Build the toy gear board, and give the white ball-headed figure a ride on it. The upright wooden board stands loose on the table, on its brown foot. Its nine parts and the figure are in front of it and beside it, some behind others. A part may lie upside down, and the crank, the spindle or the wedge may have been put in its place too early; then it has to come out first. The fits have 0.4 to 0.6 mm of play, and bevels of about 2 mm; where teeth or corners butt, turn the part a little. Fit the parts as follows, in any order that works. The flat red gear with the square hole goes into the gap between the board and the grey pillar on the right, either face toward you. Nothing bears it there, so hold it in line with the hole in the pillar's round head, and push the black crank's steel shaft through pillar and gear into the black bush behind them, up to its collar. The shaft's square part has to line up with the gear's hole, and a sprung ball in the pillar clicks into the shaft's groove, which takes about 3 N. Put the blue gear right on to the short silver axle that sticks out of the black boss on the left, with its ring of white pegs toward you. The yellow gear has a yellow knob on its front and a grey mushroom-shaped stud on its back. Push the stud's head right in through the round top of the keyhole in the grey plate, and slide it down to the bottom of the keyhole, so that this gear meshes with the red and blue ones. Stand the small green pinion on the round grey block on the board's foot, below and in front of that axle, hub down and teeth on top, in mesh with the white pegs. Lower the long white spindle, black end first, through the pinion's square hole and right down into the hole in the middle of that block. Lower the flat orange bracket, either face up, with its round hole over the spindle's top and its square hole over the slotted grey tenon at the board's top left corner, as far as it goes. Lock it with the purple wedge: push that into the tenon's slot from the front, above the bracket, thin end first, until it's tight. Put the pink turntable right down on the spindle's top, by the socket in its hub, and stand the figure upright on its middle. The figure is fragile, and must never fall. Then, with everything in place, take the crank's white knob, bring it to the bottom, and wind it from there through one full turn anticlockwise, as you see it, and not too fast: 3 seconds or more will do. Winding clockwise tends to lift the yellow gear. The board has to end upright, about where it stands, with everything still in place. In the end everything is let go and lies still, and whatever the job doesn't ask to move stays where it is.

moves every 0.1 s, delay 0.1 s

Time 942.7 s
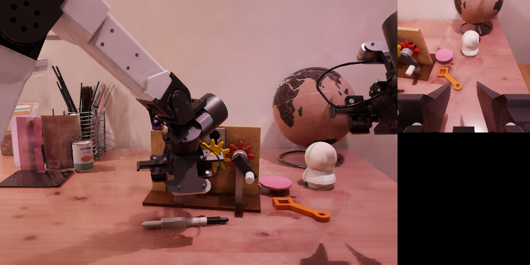C514 R568537397500557582400501499038 L489574432490576564599499516046

L499502499
hold
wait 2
L500500506
L500500512500499500490
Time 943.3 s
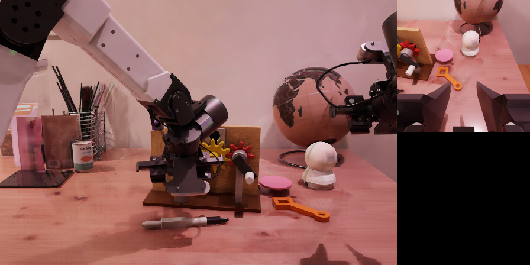C514 R568537397500557582400501499038 L489575432489576564599500516046

L500500510
L500500509
L501500509
L501500509
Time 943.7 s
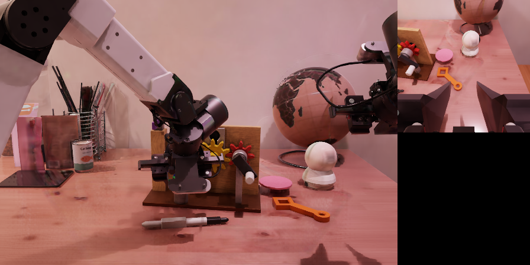C514 R568537397500557582400501499038 L489575435488576564599501517046

L501501507
L502501507
L501501506
L501500505
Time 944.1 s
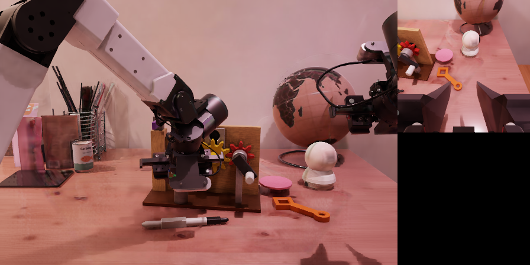C514 R568537397500557582400501499038 L489575438488576564599501517046

L502501505
L502500504
L501500501
L500501500
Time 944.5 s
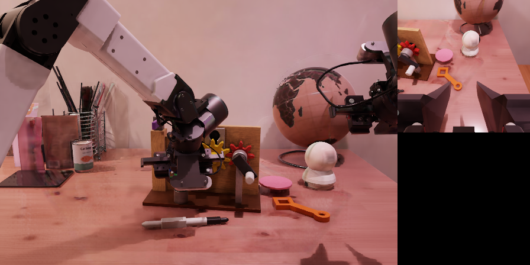C514 R568537397500557582400501499038 L490575440488576564599501517046

L501502500
L501503500
L500503500
L500503500
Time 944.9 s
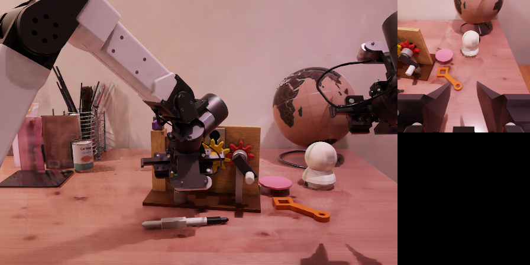C514 R568537397500557582400501499038 L490575440488576564599501517046

L500502500
hold
hold
hold
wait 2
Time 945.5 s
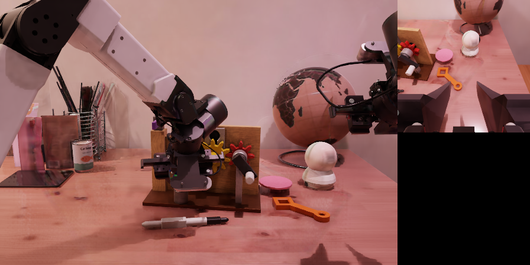C514 R568537397500557582400501499038 L490576440489576564599500517046

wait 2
L500501500500500501514
L500501500500500501514
L500500500500500501512
hold
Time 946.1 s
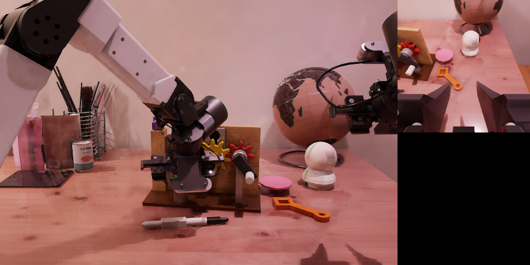C514 R568537397500557582400501499038 L490577439489577563599501517057

hold
hold
hold
hold
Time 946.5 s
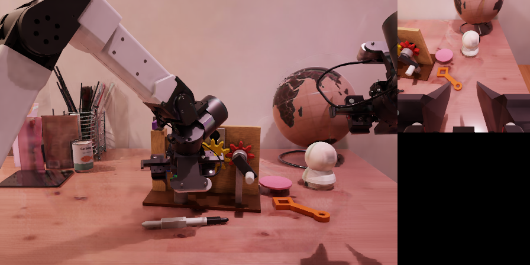C514 R568537397500557582400501499038 L490576440488576563599501517058

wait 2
L502489491
L504478482
L503480481496496494500
L499490486492492489500
